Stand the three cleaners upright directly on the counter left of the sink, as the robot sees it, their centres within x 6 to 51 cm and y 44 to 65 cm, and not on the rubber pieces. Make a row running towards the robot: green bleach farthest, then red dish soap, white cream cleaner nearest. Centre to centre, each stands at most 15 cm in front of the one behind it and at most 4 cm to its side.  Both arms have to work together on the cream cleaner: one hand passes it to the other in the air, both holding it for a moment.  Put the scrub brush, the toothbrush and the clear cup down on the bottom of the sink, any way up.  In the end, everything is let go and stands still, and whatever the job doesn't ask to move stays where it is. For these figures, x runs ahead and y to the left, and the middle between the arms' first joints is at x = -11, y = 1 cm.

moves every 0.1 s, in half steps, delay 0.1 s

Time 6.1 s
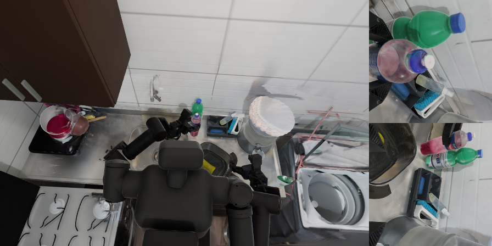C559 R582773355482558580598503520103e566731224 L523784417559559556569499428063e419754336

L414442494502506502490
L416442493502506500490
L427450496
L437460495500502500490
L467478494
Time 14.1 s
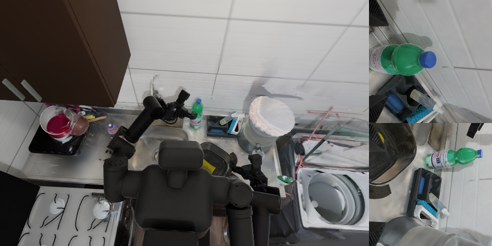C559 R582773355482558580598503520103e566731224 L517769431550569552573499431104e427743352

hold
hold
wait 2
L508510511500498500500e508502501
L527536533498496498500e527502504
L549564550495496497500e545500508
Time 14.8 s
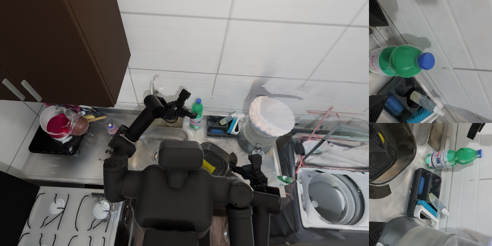C559 R582773355482558580598503520103e566731224 L518770434550569552573500432104e429741353

L558580553498500498500e558498508
L552576543502504502500e555498507
L536552523503504504500e539498505
L517522506e519496503
L506502501
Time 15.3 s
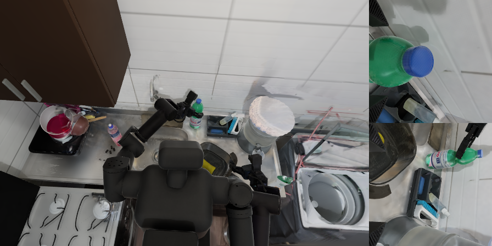C559 R582773355482558580598503520103e566731224 L528786444550569552573500431104e439741354

hold
hold
hold
L500498500500500500460
L500498500500500500460
L500498500500500500460
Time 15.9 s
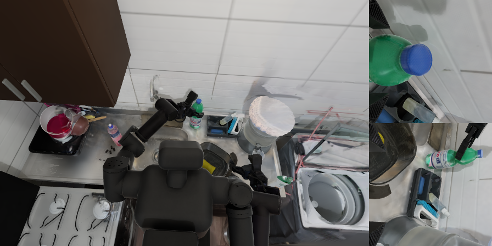C559 R582773355482558580598503520103e566731224 L529786444550569552572500431090e439741355

L500500500500500500460
L500502500498500500460e489488510
L500502498498500500460e487484512
L498502498500502502460
hold
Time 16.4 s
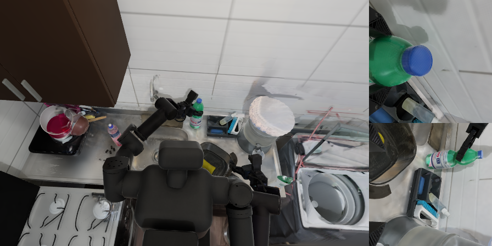C559 R582773355482558580598503520103e566731224 L529785444550569552572500431073e438740356

L492490489
L485478480
L475460465
L468442458e446504491
L463424451505496493490e444506486
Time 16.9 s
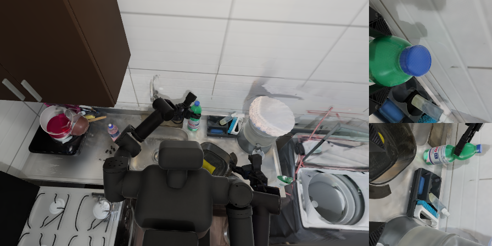C559 R582773355482558580598503520103e566731224 L524783437548572550572500431073e434742354

L454420446505494495490
L451422440503492495490
L457422435503492495490
L461422435503490495490e471510482
L463422434503490494490e456496490
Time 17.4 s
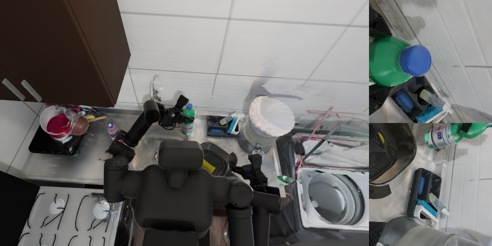C559 R582773355482558580598503520103e566731224 L512768420545571554576501435073e425747347

L455426436502490498490
L449430438502490498490
L460438445502492498490e425466498
L463450453502492500490e422454503
L474468475
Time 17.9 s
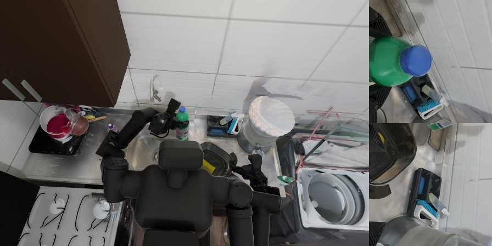C559 R582773355482558580598503520103e566731224 L501753404542570557581499442073e413744345

L489484495
L498490500
L500490500
L500490500
L500490500
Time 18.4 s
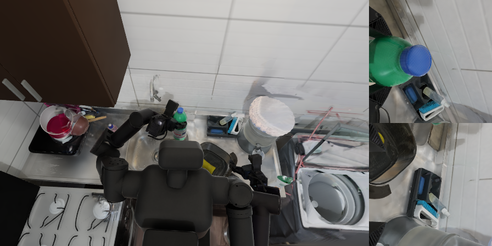C559 R582773355482558580598503520103e566731224 L499751402541570559582500443073e408741345

L500492500
L500496500
hold
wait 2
L497502505e497502496
L484512518497494496490e490504489
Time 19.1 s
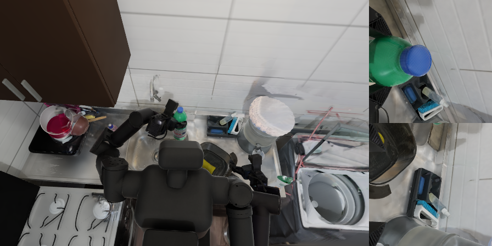C559 R582773355482558580598503520103e566731224 L499750402541570559582500443073e408741345

L463526539495486493490e479508479
L439542557491478493490e469510468
L416554568491474493490e464510461
L394564577491472491490e457510451
L368572581491470493490e452506446
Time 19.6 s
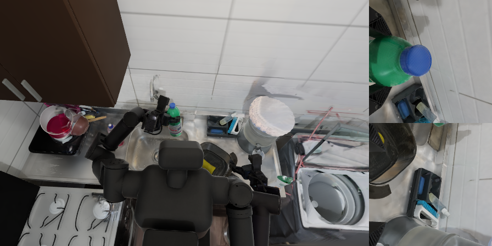C559 R582773355482558580598503520103e566731224 L487758415537570561589492455073e402742339

L345576578493468495490e450502442
L326576570496468499490e449496438
L312574558496470503490e449492438
L304568545499474504490e451486440
L304556531501478506490e454482442
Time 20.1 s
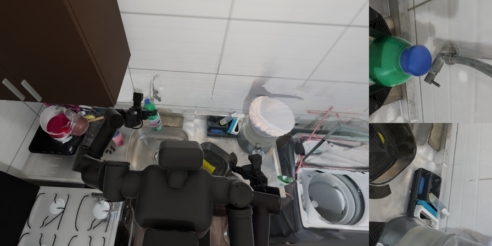C559 R582773355482558580598503520103e566731224 L446775434523570567597489479073e390741325

L308546516501480510490e456478447
L323536506500484512490e461476455
L346524497499488510490e469476464
L372514493499492510490e476478469
L404506495501494508490e481482478
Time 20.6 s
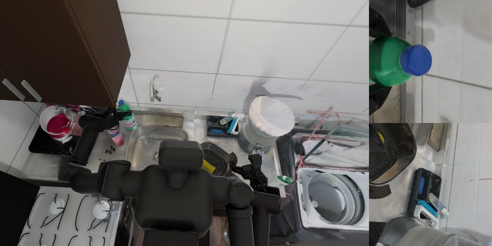C559 R582773355482558580598503520103e566731224 L404784437508571570600497491073e381736314

L443502496e488488487
L475500497e495496495
L490498499
L494496503
L494496503
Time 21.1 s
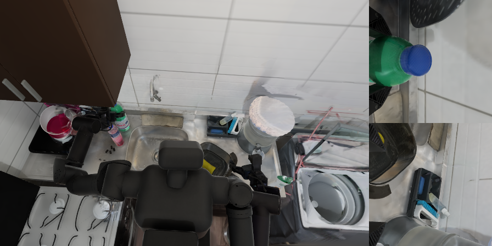C559 R582773355482558580598503520103e566731224 L394785436505571570600500493073e378735312

L494496503
L496496503
L496496503
L496496503
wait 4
L500500500500500502531
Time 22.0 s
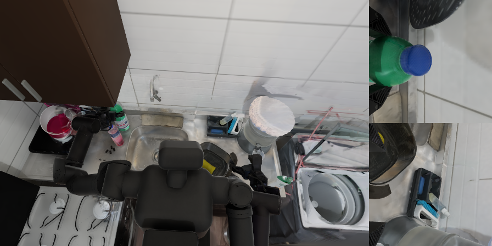C559 R582773355482558580598503520103e566731224 L394784436505571570600500493073e378734312

L500498500500500502531
L502498500500500500528
L501510494496500501512
L504508483
L505492479
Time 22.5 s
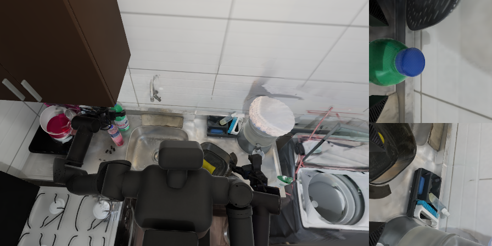C559 R582773355482558580598503520103e566731224 L393782437504570571600501493104e378734312

L506472471
L505464461
L503462461500500502500
L499468466502498502500
L501486478
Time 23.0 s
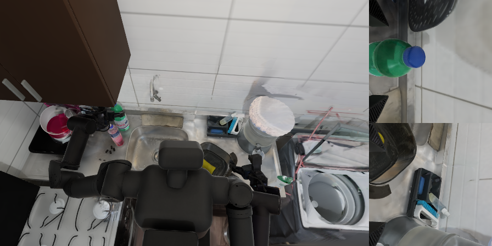C559 R582773355482558580598503520103e566731224 L395773430504569572600501494103e376733307

L500504488
L501510494
L501506496
L501506496
L501506496
L502504498
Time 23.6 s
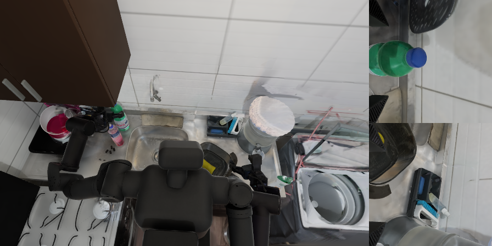C559 R582773355482558580598503520103e566731224 L394772428503569572600501494103e376733305

hold
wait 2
R504504499e500498498
R516516496500504502500e503490494
R531534488503508504500e504478487
R543552476501512506500e506468483
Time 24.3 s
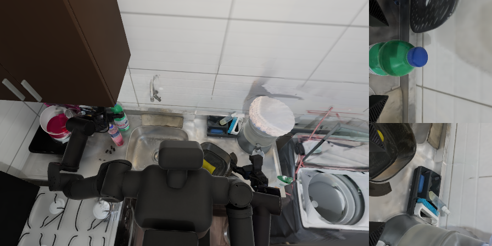C559 R584775355483556581598503519103e566730223 L395772428503569572600501494103e376733305

R557568462499518508500e509460481
R569574446501520506500e509456481
R577578429498524502500e509452481
R579576416496526501500e510452483
R574566409496524501500e510456486
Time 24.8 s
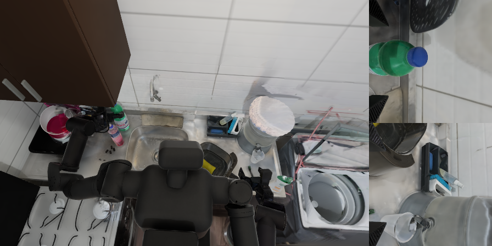C559 R602790344496553584600506501103e568720219 L395772428503569572600501494103e376733305

R568556410496522499500e509460489
R554540424495518497500e507470493
R532526451496510499500e503482495
R509512481e502492498
R501502496
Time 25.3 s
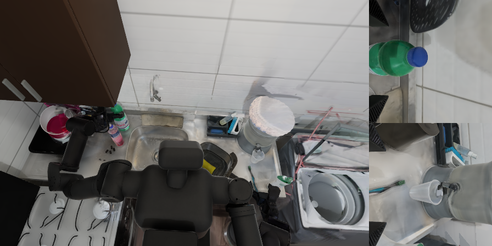C559 R615800327509555583599504486103e569713217 L395772428503569572600501494103e376733305

hold
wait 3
R514500496504506497500e496504501
R552498483511520494500e490514501
R593500457519536491500e482526504
R610500434523544489500e480530505
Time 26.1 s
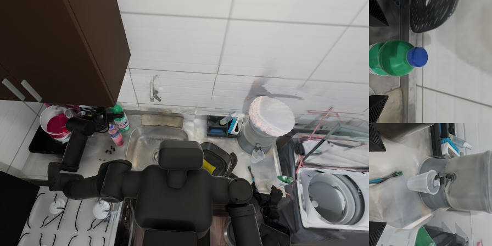C559 R623799325519549585597502477103e569714217 L395772428503570572600501494103e376733305

R599502426521542489500e481530507
R563506443511528492500e487522506
R523508475504512497500e492510503
R503502495
hold
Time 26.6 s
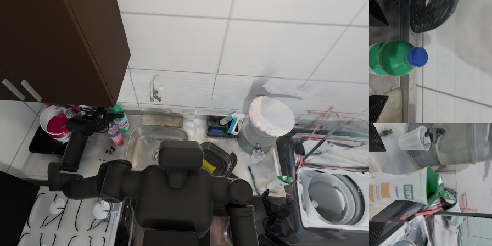C559 R640798312542537582589500454103e566720219 L395772428503570572600501494103e376733305

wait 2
R518520528e516528514
R550548588500504500500e548574544
R558546613e558584557
R528516575e533548536
R509504521
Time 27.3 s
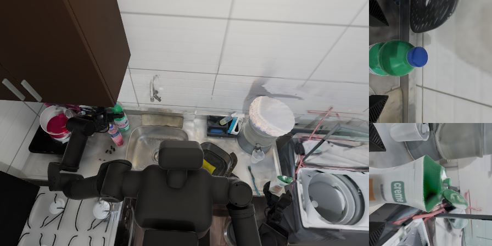C559 R648805326544537582588500452103e573729225 L395772428503570572600501494103e376733305

hold
hold
hold
R500500500500500500460
R500500500500500500460
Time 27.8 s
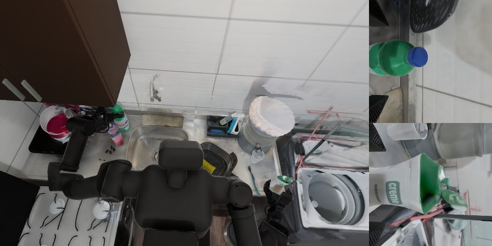C559 R648806327544537582588500452101e574731226 L395772428503570572600501494103e376733305

R500500500500500500460e522484499
R500498500500500500460e528480498
R496500499498498500460
R500500498500500500460
R493488507500500500460
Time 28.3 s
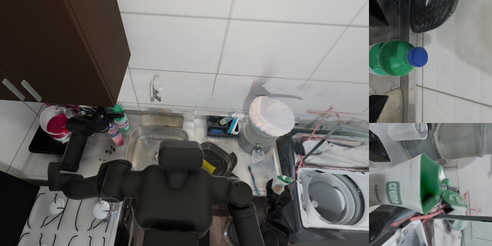C559 R648806328544537582588500453079e577729226 L395772428503570572600501494103e376733305

R484476516e523470493
R466460535502502500490e525462491
R452450547
R439444559502506502490
R438438563500512500490
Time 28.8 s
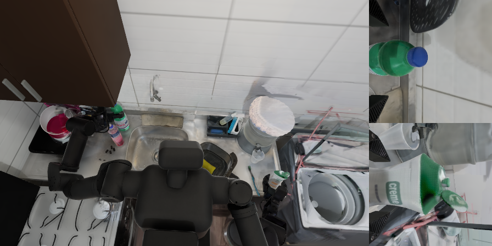C559 R642799334547538580586500450079e579724224 L395772428503570572600501494103e376733305

R431432568502512500490
R430434566504512501490
R428434566504514501490e522510513
R429434568504514501490e527524522
R426432575504510501490
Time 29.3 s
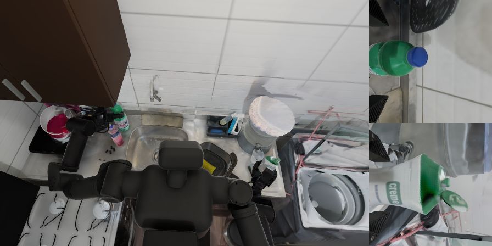C559 R627784348558538572578498437079e580725225 L395772428503570572600501494103e376733305

R429432572504512501490
R427430575506514503490
R426432575506512503490
R434438566506510503490
R445444556506508503490
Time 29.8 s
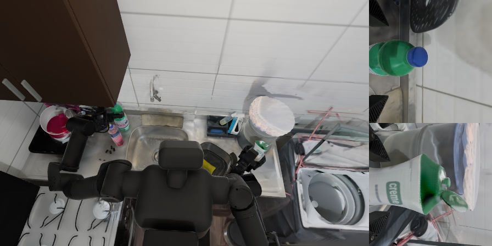C559 R611770364568538563568498427079e583741238 L395772428503570572600501494103e376733305

R466466535
R484484516
R496500501
R496502499
R496502499
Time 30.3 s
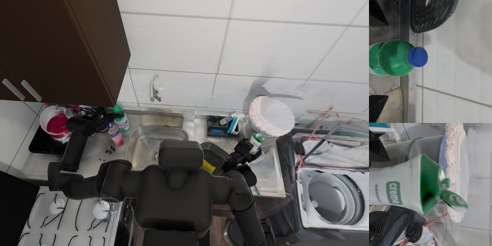C559 R606764370569537562567500425079e583749247 L395772428503570572600501494103e376733305

R496502499
hold
hold
hold
hold
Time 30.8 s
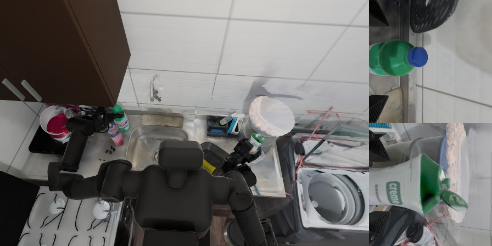C559 R606764369569537562567501425079e583749248 L395772428503570572600501494103e376733305

hold
R491502509500496500490e501502504
R464510535502486502490e500512516
R425520571505472505490e499524535
R384526599505458509490e495534551
R345524618507446509490e495540567
R309518625511436509490e493542582
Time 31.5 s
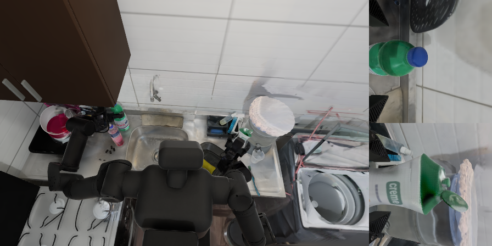C559 R587769385550538578582506444079e583754255 L395772428503570572600501494103e376733305

R274514618511428509490e494540592
R251508597511424505490e494536600
R239502572510420499490e492528604
R241506540507420495490e492520606
R259510509507422493490e496512602
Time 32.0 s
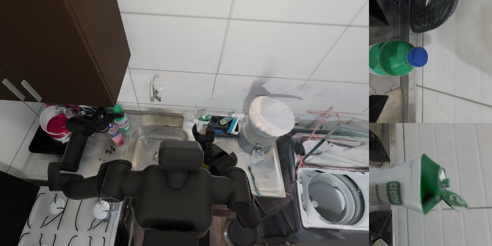C559 R526774409488533594599511509079e581762277 L395772428503570572600501494103e376733305

R286516485505428489490e497504593
R326524469504438485490e495500583
R366524466504448487490e497496567
R407524468501462490490e497494551
R449514483501478492490e498496533
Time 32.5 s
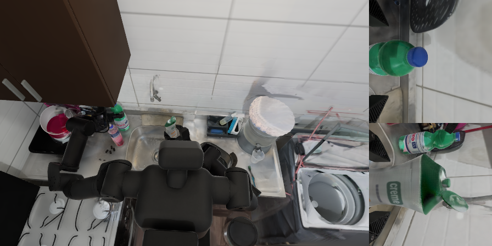C559 R480780403442534574579502561079e580763296 L395772428503570572600501494103e376733305

R481502495501492496490e498498514
R496498501
hold
R496496501
R496496501
R498496500
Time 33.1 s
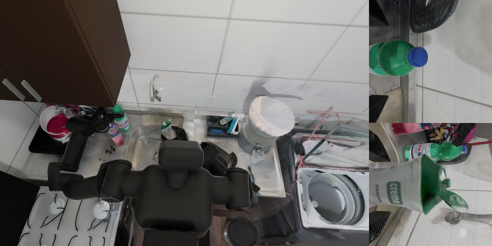C559 R476781401438536570575500566079e580763300 L395772428503570572600501494103e376733305

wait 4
L512502496500504500500e502504498
L547502491504514497500e507512489
L594502479507526493500e513524478
L630500462511536490500e519536465
L654494444513544490500e526542454
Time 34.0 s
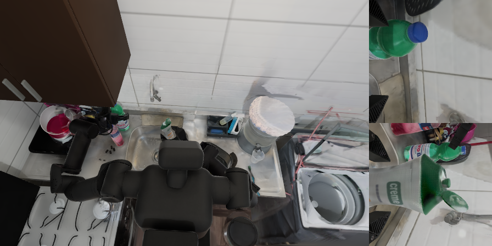C559 R476781401438536570575500566078e580763300 L408772426515566573598499481103e378736302

L667484423514548488500e531544445
L667472406514548488500e536542439
L655464394515546490500e537538434
L636456390515544492500e537532434
L614454391513538494500e536524437
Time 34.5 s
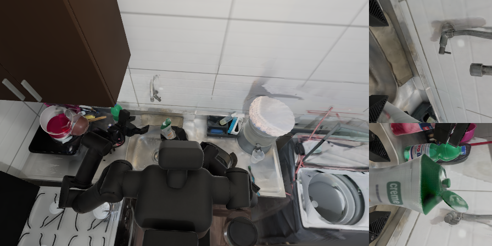C559 R476781401438536570575500566078e580763300 L448764404551554567581496441103e386746289

L588458405512530496500e531516443
L562466425510522497500e524510454
L534480455506512499500e516506472
L513494480e507502489
L503500495
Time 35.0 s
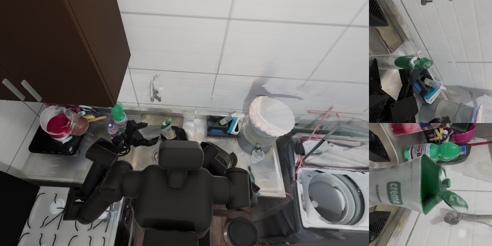C559 R476781401438536570575500566078e580763300 L465756386566547559567500425103e392750278

hold
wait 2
L505504505e501504508
L517512524499500496500e504512526
L536524543e509518549
L550534554500504498500e511522565
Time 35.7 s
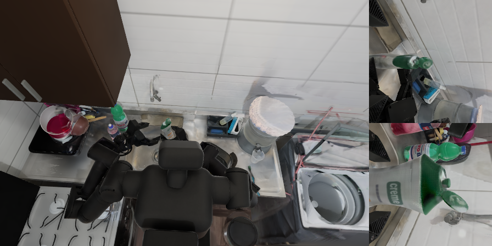C559 R476781401438536570575500566078e580763300 L468758389566546559567499426103e393751281

L560538552500506500500e512520571
L553536545502504502500e508514561
L538522527502504502500e505506540
L516508510e503502520
L503498504
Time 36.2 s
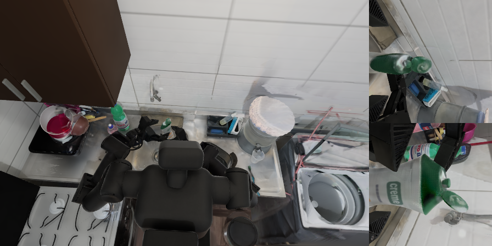C559 R476781401438536570575500566078e580763300 L479767399568546557565499424103e395755293

hold
hold
hold
L500500500500500502460
L500500500500500502460
L500498500500500500460
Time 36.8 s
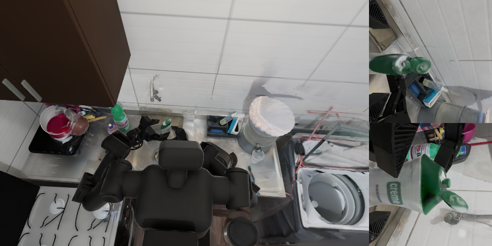C559 R476781401438536570575500566078e580763300 L479767399567547557565500424089e395755294

L500498500500500500460
L500498500500500500460
L500498500500500500460
L500498500500500500460
L495500505500498500472
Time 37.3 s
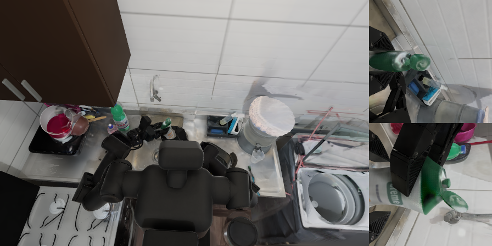C559 R476781401439535571575500566078e580763300 L480766398568547556564500423029e395755294

L495500505500498500472
L495500505500500502472
L497500505
L497500505
L497500505
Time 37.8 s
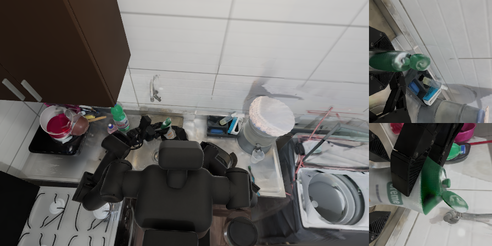C559 R476781401439535571575500566078e580763300 L480766398568547556564500423029e395755295

L496500503
L496500503
L496500503
L496500503
L496500503
R498502498500498500525 L496500503
R498502498500498500526 L496500503
R500500498500500500523 L496500503
R502504500498500500511 L507496495
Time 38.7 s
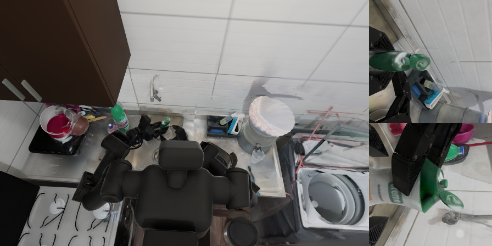C559 R476780401438535570575500566096e580762300 L478767400566548557565501424029e395755295

R516494496 L507496495
R527482492 L506498497
R549464487502500498500 L504498497
R564454481 L504498497
R582444479506500497500
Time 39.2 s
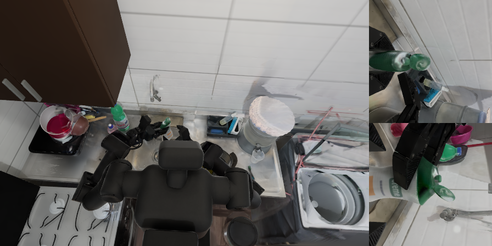C559 R482775398437535570574500567104e586760298 L479767399567547557564500423029e395755295

R587440474506500497500
R591440471506500497500
R591440473506500497500
R593442473506500497500
R593440475505500495500
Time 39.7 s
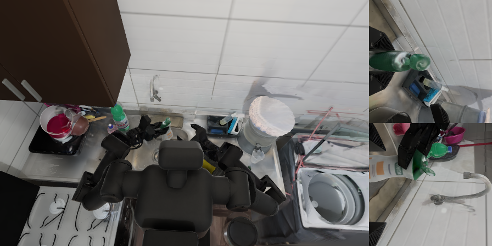C559 R504759391437533570574496568104e605747288 L479766399567547557564500423029e395755295

R593442473503500495500
R591440473505500495500
R580456477503500495500
R568466479
R541484488e506468459
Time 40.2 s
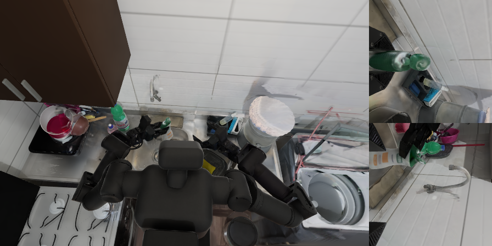C559 R524744385436531571572492569104e619727274 L479766399567547557564500423029e395755295

R516496498e504482487
R502504498
hold
hold
hold
